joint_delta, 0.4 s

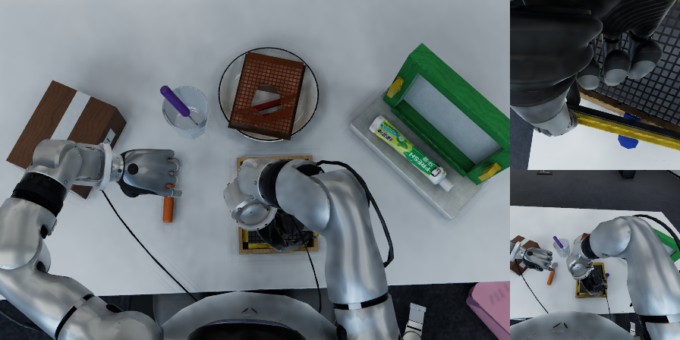R joints -102 -5 132 14 8 -44 46, 194 -95 71, 3 -97 -26, 34 -24 91, 13, tips 8 -79 134, 6 -106 134, 13 -74 87, 27 -78 83, 40 -81 75. L joints -57 67 -76 21 69 -60 37, 254 161 59, 0 1 -100, 1 -100 -1, 31, tips -5 73 134, -6 118 133, 5 79 82, 19 82 79, 34 82 75. Camera 61 -6 947, 25 1 -97, 4 -100 0

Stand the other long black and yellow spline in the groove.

R547496480515474513524487t500500500 L500500500500500500500503t500501500i500500500
